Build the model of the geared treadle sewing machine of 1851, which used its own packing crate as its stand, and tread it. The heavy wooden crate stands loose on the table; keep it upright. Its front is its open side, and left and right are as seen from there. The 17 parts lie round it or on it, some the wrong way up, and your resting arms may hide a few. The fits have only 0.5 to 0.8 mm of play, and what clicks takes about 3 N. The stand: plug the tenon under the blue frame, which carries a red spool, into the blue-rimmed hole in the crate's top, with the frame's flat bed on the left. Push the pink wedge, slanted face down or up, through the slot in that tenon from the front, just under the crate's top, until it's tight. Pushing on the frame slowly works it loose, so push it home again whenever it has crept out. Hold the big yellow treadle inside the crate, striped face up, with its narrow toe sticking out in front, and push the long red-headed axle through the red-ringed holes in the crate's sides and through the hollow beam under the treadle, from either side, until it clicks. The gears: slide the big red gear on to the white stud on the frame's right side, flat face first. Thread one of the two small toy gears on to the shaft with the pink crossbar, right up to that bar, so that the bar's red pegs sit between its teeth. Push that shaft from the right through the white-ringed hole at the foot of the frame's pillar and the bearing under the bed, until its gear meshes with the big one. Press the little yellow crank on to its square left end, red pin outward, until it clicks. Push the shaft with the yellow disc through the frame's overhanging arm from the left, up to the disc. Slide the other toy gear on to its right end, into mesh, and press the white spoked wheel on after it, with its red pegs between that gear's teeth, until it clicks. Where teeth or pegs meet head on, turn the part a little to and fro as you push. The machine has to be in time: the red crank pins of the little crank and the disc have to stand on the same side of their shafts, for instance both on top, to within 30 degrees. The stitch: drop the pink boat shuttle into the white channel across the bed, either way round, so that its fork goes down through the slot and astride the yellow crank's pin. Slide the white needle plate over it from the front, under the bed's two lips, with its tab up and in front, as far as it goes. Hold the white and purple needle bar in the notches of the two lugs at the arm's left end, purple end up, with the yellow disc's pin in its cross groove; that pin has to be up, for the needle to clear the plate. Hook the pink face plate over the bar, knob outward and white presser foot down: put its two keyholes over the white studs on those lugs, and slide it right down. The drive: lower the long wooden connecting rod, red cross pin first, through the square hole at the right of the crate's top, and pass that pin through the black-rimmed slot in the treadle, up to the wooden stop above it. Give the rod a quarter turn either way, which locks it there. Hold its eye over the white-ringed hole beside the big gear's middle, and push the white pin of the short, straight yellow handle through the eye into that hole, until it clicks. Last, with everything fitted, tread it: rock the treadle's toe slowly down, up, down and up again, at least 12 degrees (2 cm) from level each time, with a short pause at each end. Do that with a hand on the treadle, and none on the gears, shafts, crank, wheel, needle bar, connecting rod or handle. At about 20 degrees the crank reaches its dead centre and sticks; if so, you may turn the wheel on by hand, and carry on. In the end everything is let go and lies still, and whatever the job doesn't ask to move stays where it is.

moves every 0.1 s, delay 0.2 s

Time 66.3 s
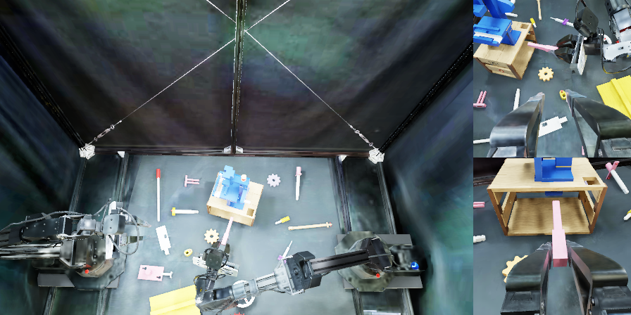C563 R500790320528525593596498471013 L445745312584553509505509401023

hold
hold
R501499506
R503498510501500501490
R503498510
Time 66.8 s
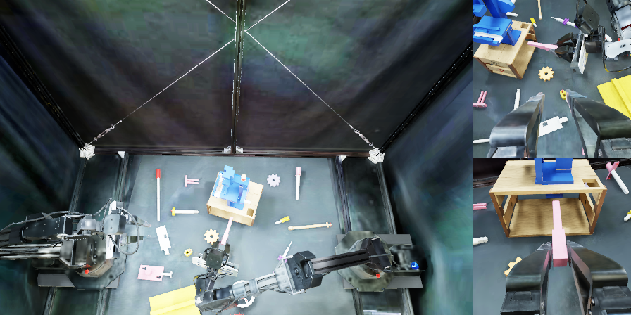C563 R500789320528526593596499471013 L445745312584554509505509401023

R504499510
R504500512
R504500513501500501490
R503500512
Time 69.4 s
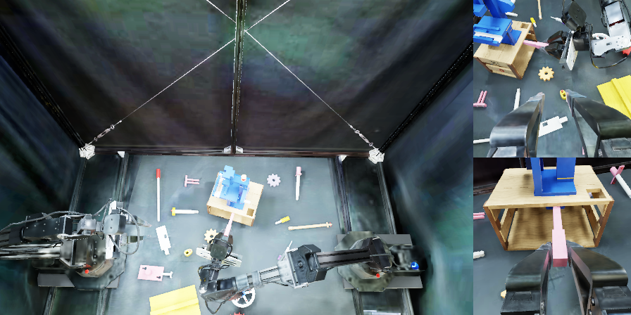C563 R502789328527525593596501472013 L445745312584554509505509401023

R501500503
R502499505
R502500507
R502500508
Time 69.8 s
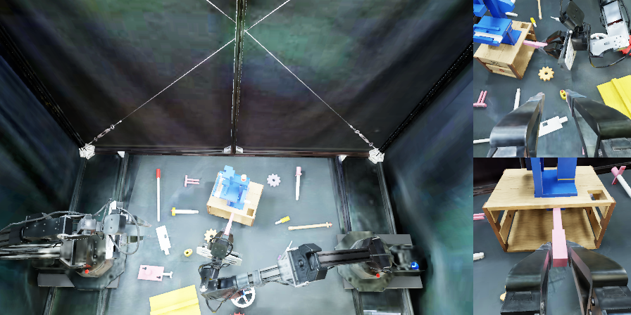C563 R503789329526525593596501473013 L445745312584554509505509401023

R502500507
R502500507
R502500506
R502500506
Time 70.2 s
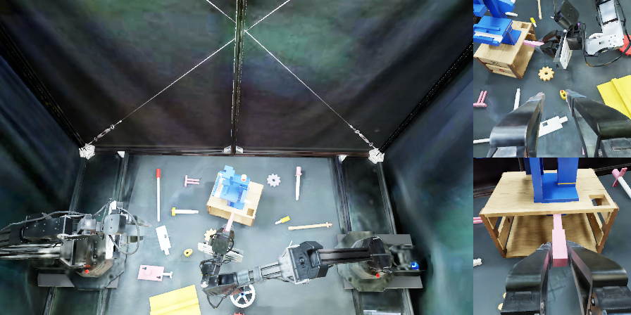C563 R503789332527525593596501472013 L445745312584554509505509401023

R502500507
R502500507
R502500507
R503500508
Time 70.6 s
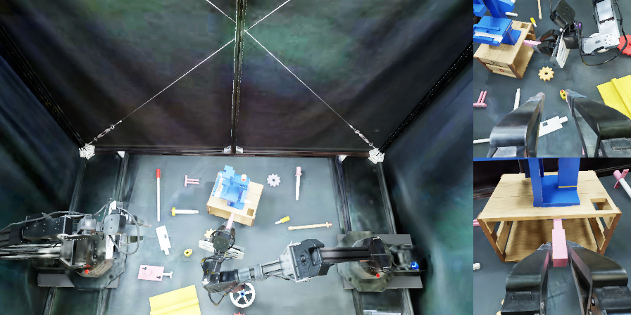C563 R504789334526525593596501473013 L445745312584554509505509401023

R502499508
R501499506
R501499505
R501500503
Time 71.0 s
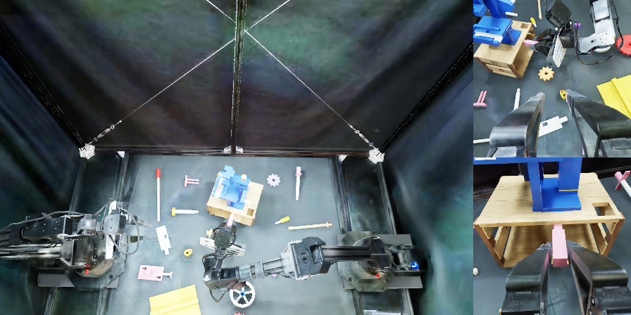C563 R505789337526525593596501473013 L445745312584554509505509401023

R501499504
R501500505
R501499505
R501499505
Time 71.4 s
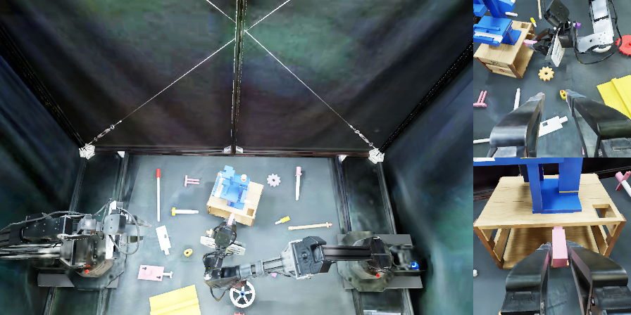C563 R505789337526525593596501473013 L445745312584554509505509401023

R500499504
R501499504
R501500504
R500499504
R501499504
R501499504
R501500503
R501500503
R501500503
R500500502
R500500502
R500500502
R500500502
R500500500
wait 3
R500500500500500500514
R500500500500500500514
R500500499500500500510
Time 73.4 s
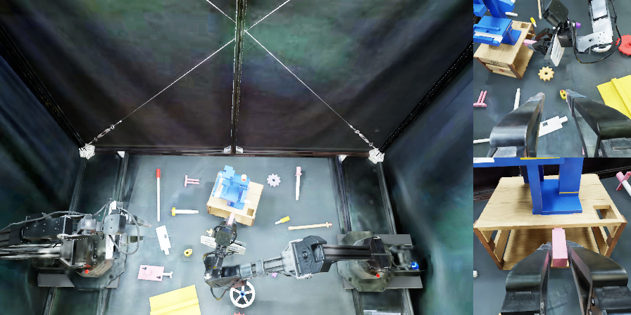C563 R505789338526525593596501473014 L445745312584554509505509401023

R497501491
R495502484499496500500
R496502486499496500500
R497502491
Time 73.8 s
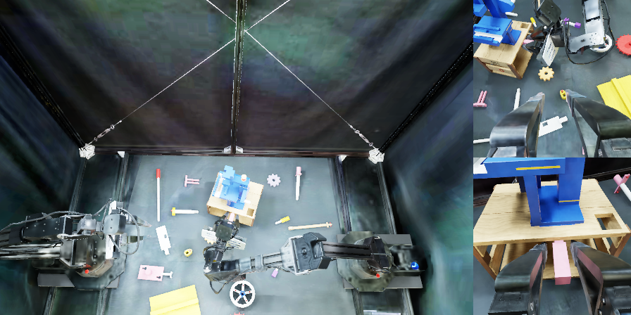C563 R506788341529525593595501470025 L445745312584554509505509401023

R498502491
R498503488
R497503485500500498500
R496506485
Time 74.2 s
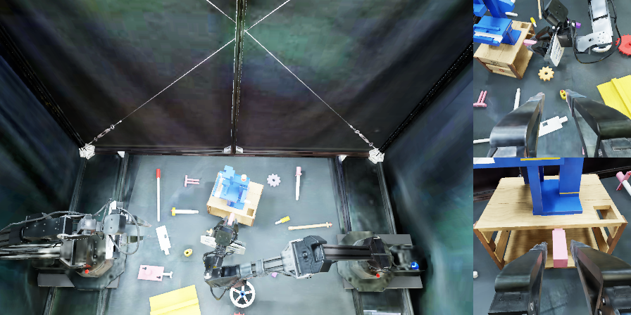C563 R505788337526526593596502473025 L445745312584554509505509401023

R498510488500499496500
R499511491499499497500
R498510492
R498508493500500498500
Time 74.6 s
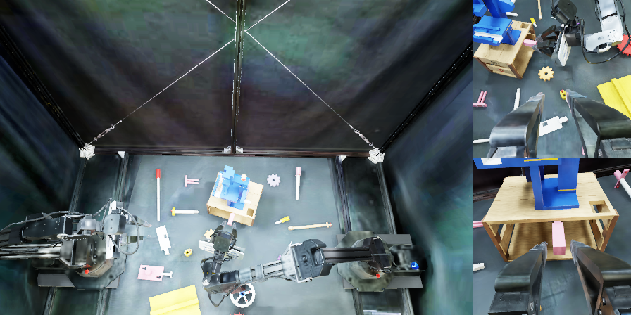C563 R504787333525526593596503473025 L445745312584554509505509401023

R498507493
R498507494501501498500
R500508496
R501509499501500497500
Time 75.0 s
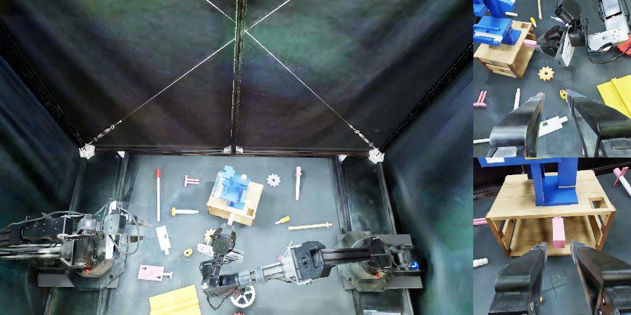C563 R503786330525526593596504473025 L445745312584554509505509401023

R501509500500500497500
R500510500500499497500
R501510500500499497500
R501507500
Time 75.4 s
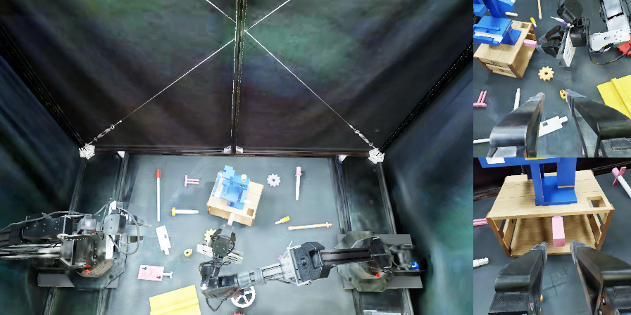C563 R503786330526526593596504472025 L445745312584554509505509401023

R501504500
R501503500
R501503500
hold
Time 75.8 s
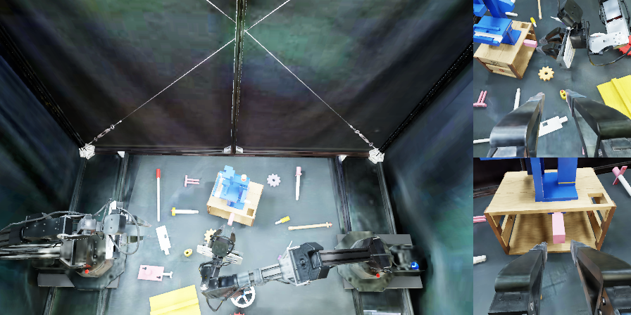C563 R503788330526526593596502473025 L445745312584554509505509401023

hold
hold
hold
hold
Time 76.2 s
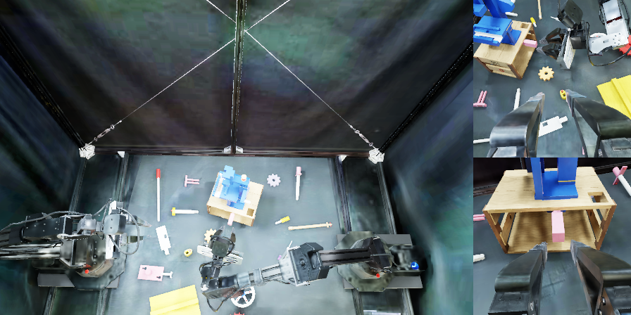C563 R503789330526526593596502473025 L445745312584554509505509401023

R500487490492500493500 L513483494495500507492
R499473480483499487500 L525466489490500514492
R511463493472497483500 L538455484488499518495
R524455513465497482500 L544453485487497519500
R538452525461494483500 L550458483488496520500
R548455531460492484500 L552464483489494520500
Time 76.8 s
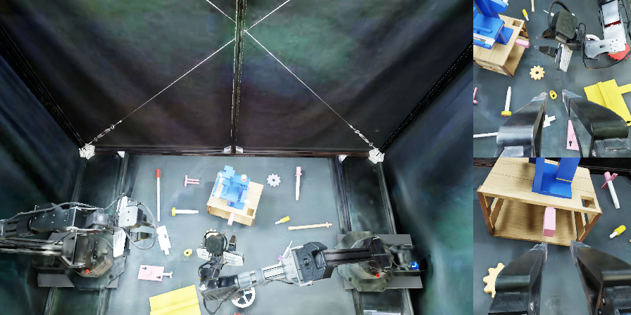C563 R505783325529540587594474480025 L455733309574567503506498400015

R556459523459487489500 L555483479490494521500
R561463514458484493500 L556500476491495521500
R563468504459481499500 L552522477493496521500
R564474499460479503500 L546535478494496520500
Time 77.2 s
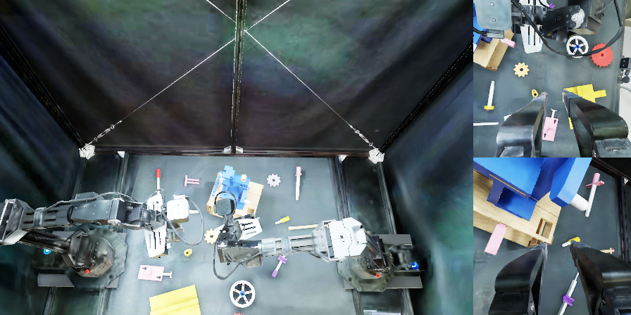C563 R522769334533570563585449513025 L475725304553585498517487402015

R559480490463476509500 L538545479496497519500
R556484484465474513500 L532549480497498517500
R548486477471472519500 L526552481497498516500
R541488474474472524500 L522554481498498516500
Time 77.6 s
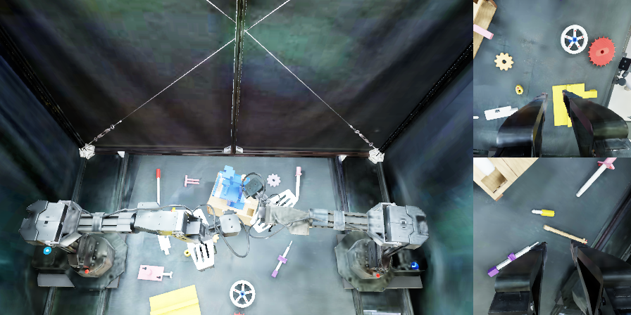C563 R545760334518593531573466559025 L492741297528596494526486404015

R531489471481472530500 L519555482498497515500
R524489471486473534500 L516555482499497513500
R514488472495474537500 L513555481499496511500
R508486475500477538500 L511556481500495511500
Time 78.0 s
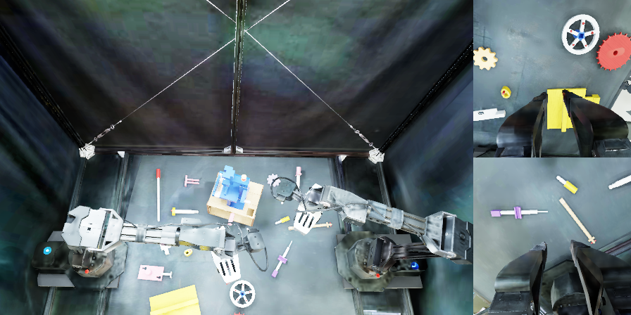C563 R560756326484599503547505588025 L500765292506599492532491406015

R501484480508480538500 L511553481502494508500
R498483486512484538500 L512551481505493505500
R496484492515489534500 L514532481506491497500
R495485497515494529500 L516515481507491490500
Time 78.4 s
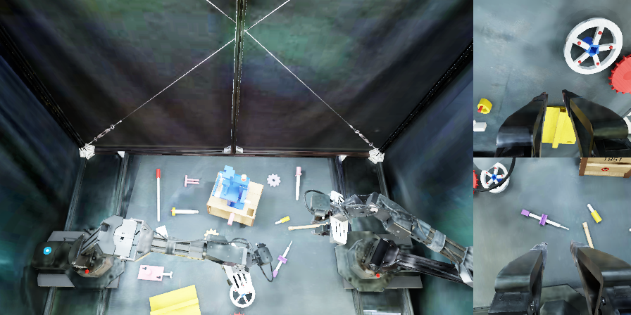C563 R565751318443582495510512599025 L504789287491599493541498409015

R494484498513496524500 L514493490505493489500
R493484499512497520500 L509481500502496492500
R493490502505499512500 L504480504501498495500
R494495502500500505500 L503480504500499496500
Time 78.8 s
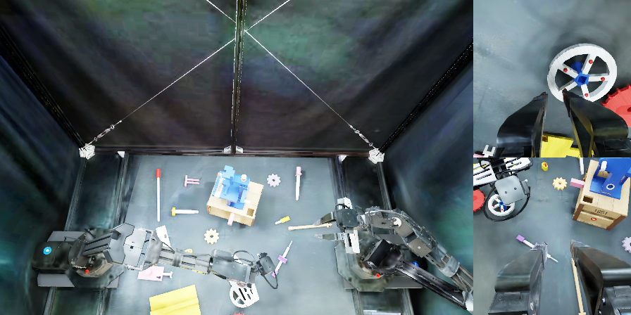C563 R565745316419558502496491599025 L509798282497600499549501413015

R495498503497501502500 L502480503500499496500
R495499503496501501500 L502480503500499496500
R495499503496501501500 L503480502500500496500
R495500503496501501500 L503480502500500496500
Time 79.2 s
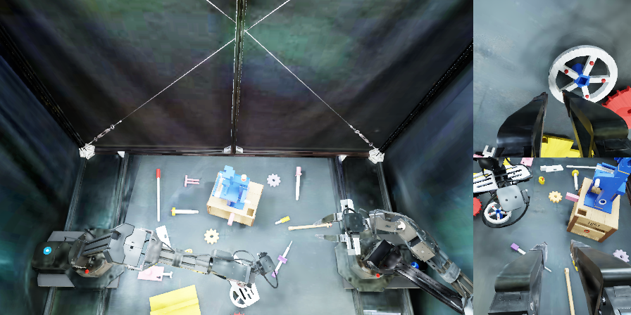C563 R565743315415552504496485599025 L509798282497600500550501413015

R496500503 L502483502500500496500
R497500502 L502488502
R498500501 L500495501
hold
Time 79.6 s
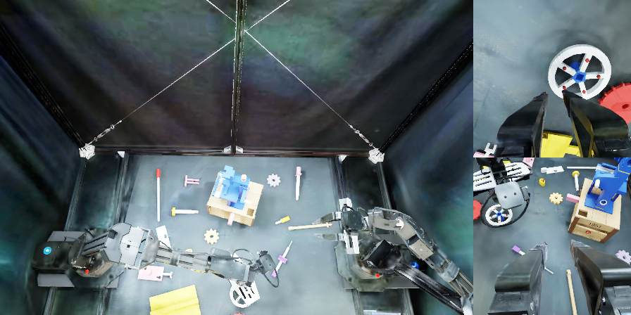C563 R564743316414552503496488599025 L510794283501600500550500413015

hold
hold
hold
hold
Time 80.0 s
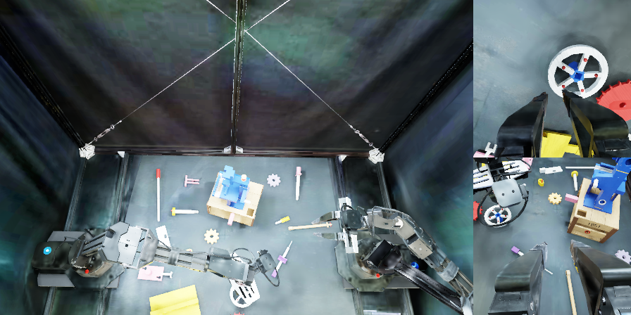C563 R564743316414552504497488599025 L510793283502600500550499413015

hold
hold
hold
L501508503500499501500
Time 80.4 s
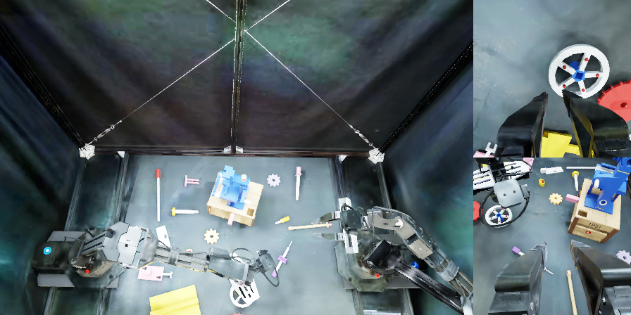C563 R564743316414551503497488599025 L510793283502600500550499413015

L502515505
L502520506500498501500
L501523507
L500521505
L499519501
L498517498
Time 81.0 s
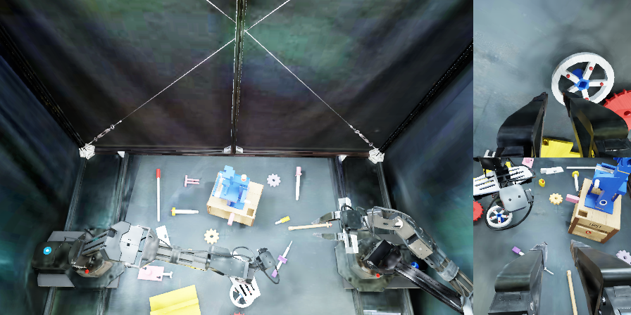C563 R564743316414551503497488599025 L511796285503600500551498414015

L497517496
L497517496
L497517494
L496516495
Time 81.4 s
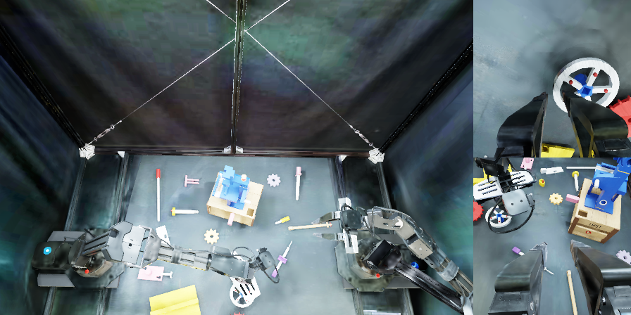C563 R564743316414551503497488599025 L511799285503600500552498415015

L497512495
L497510495
L497509495
L497509495
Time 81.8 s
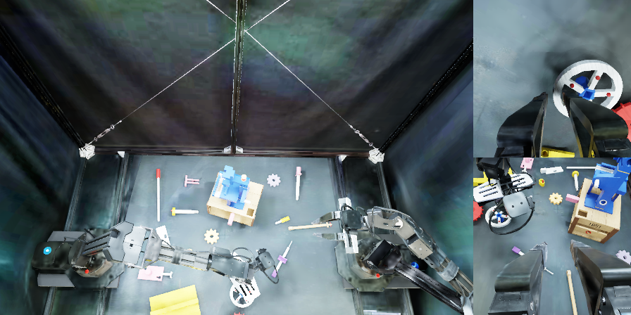C563 R564743316414552503497488599025 L511801285503600500553498415015

L497509495
L497507496
L498504498
hold
hold
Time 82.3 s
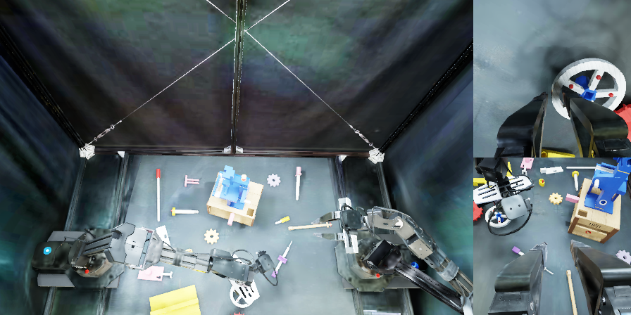C563 R564743316414552503497488599025 L510803284501600500552499414015

hold
L500500500500501500485
L500500500500500500485
L500500500500500500492
L500500500500500500492
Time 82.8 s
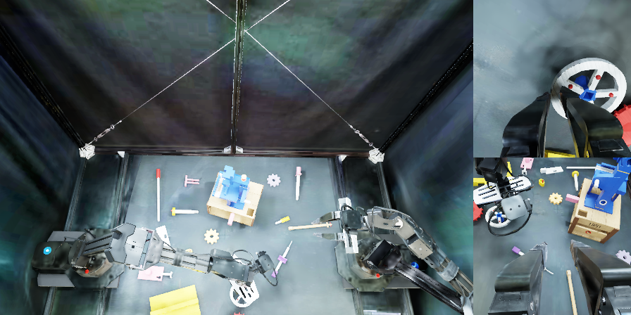C563 R564743316414552503497488599025 L510803284501600500552500414009

L500500500500500500492
hold
R507517503496502486514 L492491496496497503492
R513533506493504472514 L483481492492494506492
R523549514496508462509 L470482484482485512492
R530556523502511458500 L462484479475478515492
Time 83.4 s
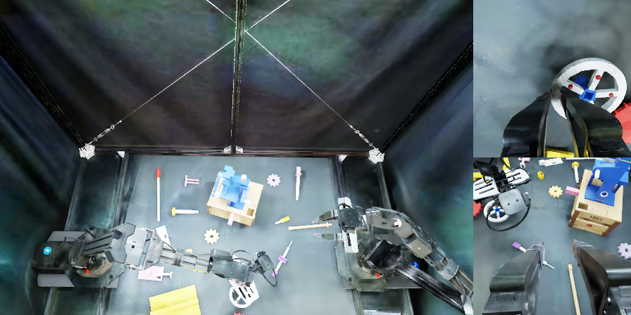C563 R565747317420560503499493600034 L508803282498600498553499415009

R534553535512514459500 L462486477471473518492
R536548544520514459500 L465484475470471519492
R524529551531511467500 L471479472470471519492
R513513556539509474500 L477476472470470518492
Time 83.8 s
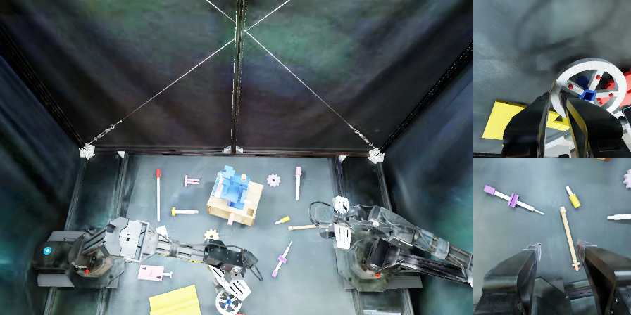C563 R575766325459590515512489599039 L495801274483593468574491433009

R489493552546502486500 L485472476470469518492
R471478546549496495500 L491469479470469518492
R451468528547488505500 L500465486470468517492
R440463513544483511500 L505464490471467517492
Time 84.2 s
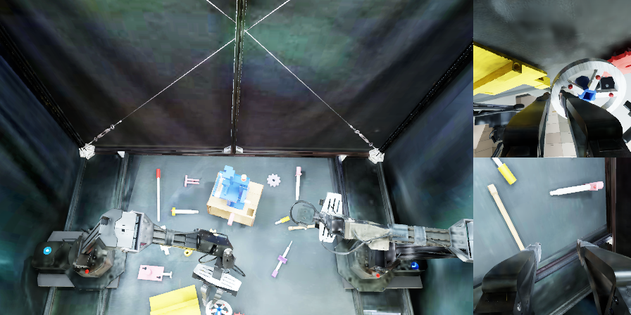C563 R576770342487581558517444581039 L487795265481571432594493468009

R434464493537478516500 L511463498471466517492
R433467479532475518500 L516463504471466517492
R437472464525473519500 L520465513471466516492
R442476455521472519500 L523467520472465516492
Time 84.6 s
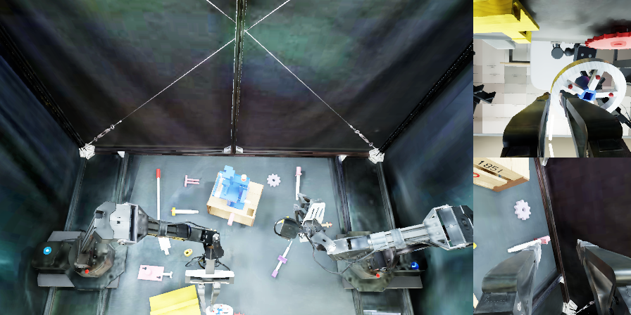C563 R555760345464543583517415551039 L488785261501541409599510506009

R448482446517471518500 L524470530472464515492
R453487440514471517500 L525472537472464514492
R460494435510470516500 L524478547473463514492
R466500431507470515500 L521482553473463514492
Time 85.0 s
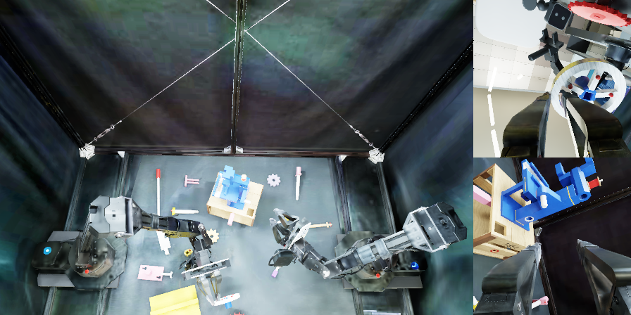C563 R534755328432514572522410539039 L495776268535515407585536538009

R475511432504471512500 L516487557475464512492
R481520433502472511500 L512491558477466511492
R490537459501481508500 L507494551481472508492
R497550484501490505500 L504497544485477506492
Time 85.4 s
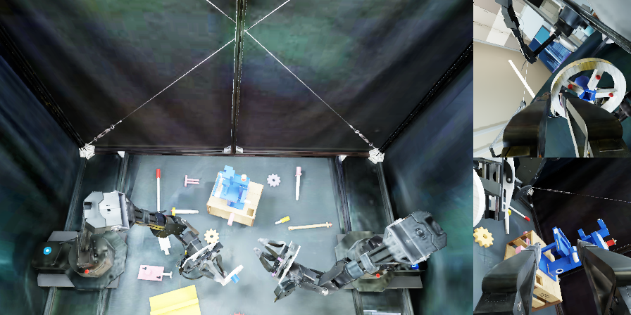C563 R522759305411499545522412542039 L501772284570499428557562555009

R496542502502496503500 L503499527491487503492
R491530509502497503500 L503499514495494501492
R493512507501498503500 L502499507497498500492
R496497503500499504500 L501500505
